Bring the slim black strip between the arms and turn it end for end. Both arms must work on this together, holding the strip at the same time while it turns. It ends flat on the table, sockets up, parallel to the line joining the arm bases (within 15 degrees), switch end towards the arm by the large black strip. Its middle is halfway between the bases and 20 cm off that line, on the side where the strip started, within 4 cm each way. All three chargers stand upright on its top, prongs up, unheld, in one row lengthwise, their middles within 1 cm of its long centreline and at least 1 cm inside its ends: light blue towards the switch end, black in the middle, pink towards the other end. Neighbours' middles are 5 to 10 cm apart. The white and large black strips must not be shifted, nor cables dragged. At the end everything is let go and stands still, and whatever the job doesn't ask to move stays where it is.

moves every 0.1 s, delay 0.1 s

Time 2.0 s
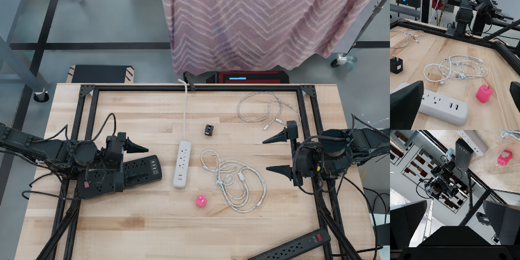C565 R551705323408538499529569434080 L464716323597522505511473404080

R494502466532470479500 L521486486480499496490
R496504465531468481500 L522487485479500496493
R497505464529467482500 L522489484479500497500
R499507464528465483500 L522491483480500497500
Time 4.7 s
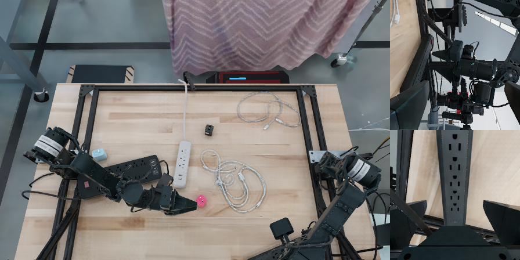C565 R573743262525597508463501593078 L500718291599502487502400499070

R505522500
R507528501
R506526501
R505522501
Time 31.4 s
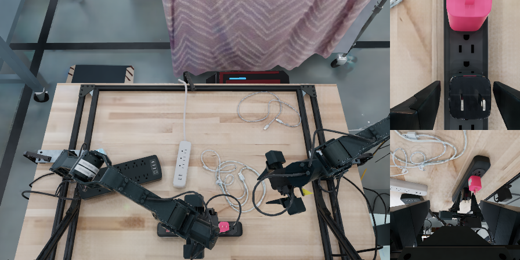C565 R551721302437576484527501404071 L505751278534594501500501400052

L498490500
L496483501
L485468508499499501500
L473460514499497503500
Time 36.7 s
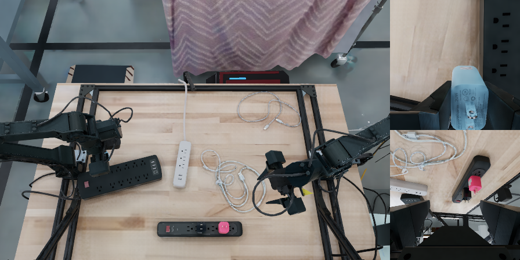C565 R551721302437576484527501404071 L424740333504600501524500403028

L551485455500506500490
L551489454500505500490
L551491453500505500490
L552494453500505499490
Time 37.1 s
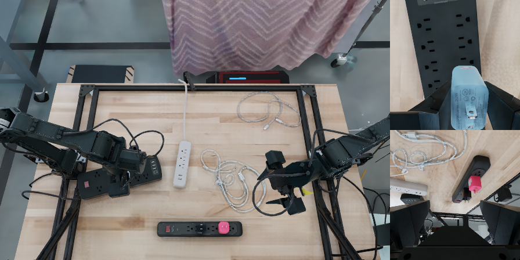C565 R551721302437576484527501404071 L445735315504600501516501401028

L552497454500505499490
L552500454500505500490
L552501454500505500490
L551504455499506499490
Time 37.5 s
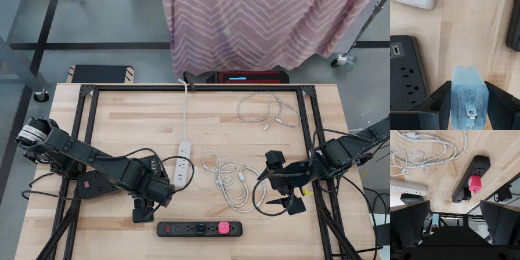C565 R551721302437576484527501404071 L466736296504600501508501400028

L550507456499506499490
L543513461500506500490
L536516467500505500490
L524521479
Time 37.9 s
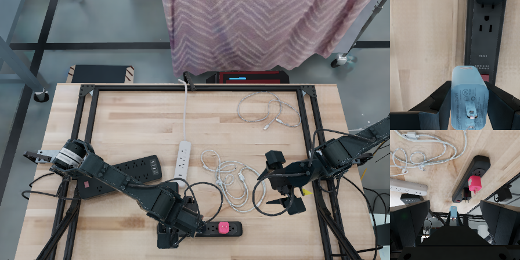C565 R551721302437576484527501404071 L483741281504600501501501400028

L515523486
L507520495
L503513498
L501505500
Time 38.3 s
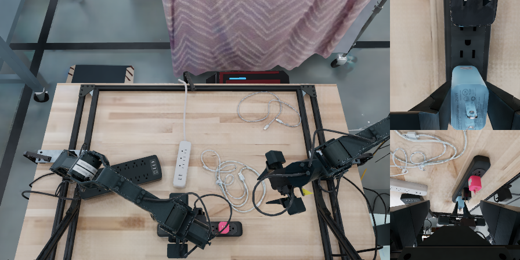C565 R551721302437576484527501404071 L487749278505600501500501400028

hold
L500502501
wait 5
L500501500500500500525
L500500500500500500525
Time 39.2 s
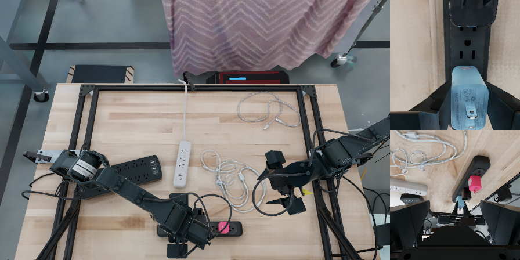C565 R551721302437576484527501404071 L487749278505600501500501400029

L500501501500500500521
L500498500
L500490500
L500482500
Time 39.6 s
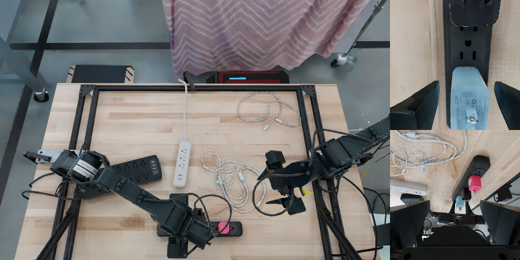C565 R551721302437576484527501404071 L487749278505600501500501400050

L495467506
L491455512
L484458525
L478467535
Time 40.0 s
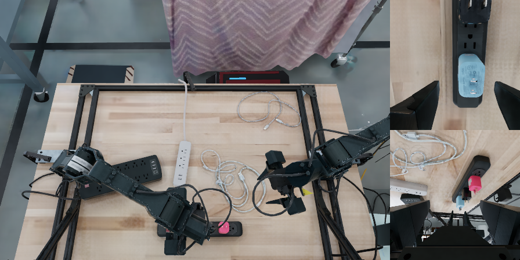C565 R551721302437576484527501404071 L484734282505600501500501400050

L479482536
L481491532501500500500
L487498522
L492499514
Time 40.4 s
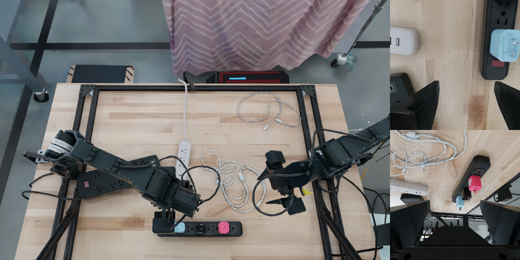C565 R551721302437576484527501404071 L477728295504600501500501400050

L497499506
L499499502
hold
hold
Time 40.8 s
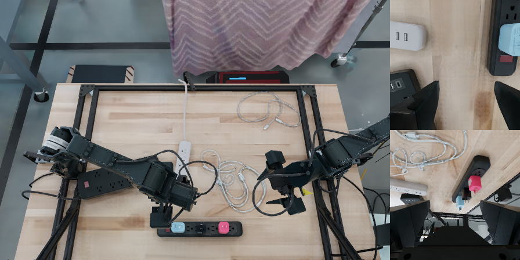C565 R551721302437576484527501404071 L476728297504600501500501400050

hold
hold
hold
hold
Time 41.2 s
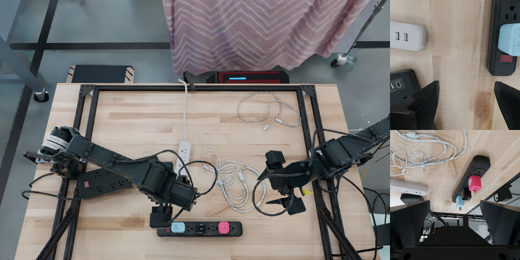C565 R551721302437576484527501404071 L476728297505600501500501400050

hold
hold
hold
hold
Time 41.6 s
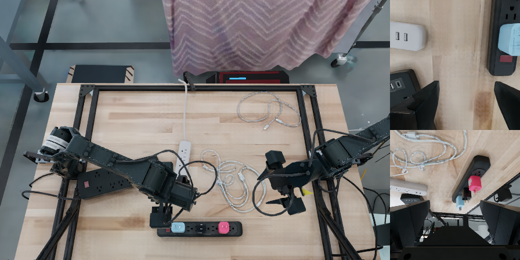C565 R551721302437576484527501404071 L476728297505600501500501400050

hold
hold
hold
hold
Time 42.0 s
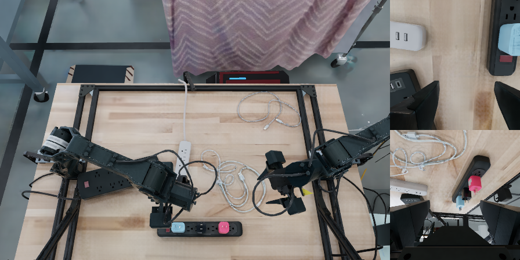C565 R551721302437576484527501404071 L476728297505600501500501400050

done
